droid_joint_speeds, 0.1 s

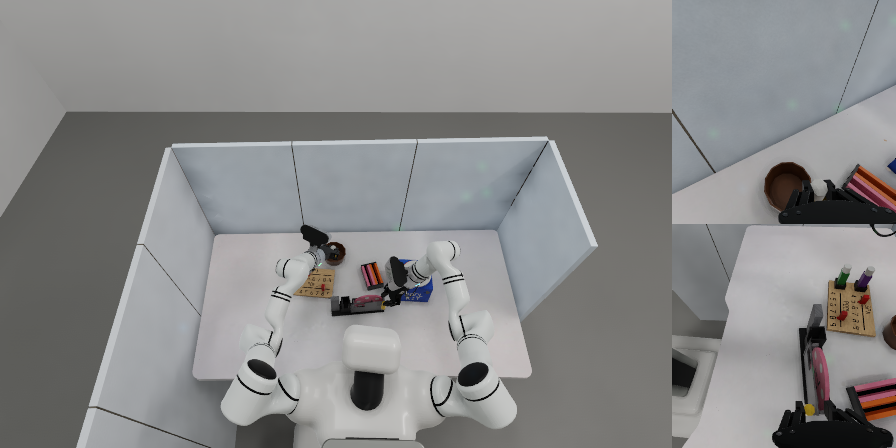R joints 52 110 -75 -63 -132 -103 103, 372 -91 136, -4 44 -90, 99 10 0, 28. L joints -43 -119 81 71 153 60 -167, 554 91 157, 63 -34 -70, -47 -88 1, 19. Camera -181 45 1381, 57 3 -82, 2 -100 -2

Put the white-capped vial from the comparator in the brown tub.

[0.00, 0.00, 0.00, 0.00, 0.00, 0.00, 0.00, 0.55, -0.33, -0.02, 0.40, -0.74, 0.66, -0.71, -1.22, 1.00]
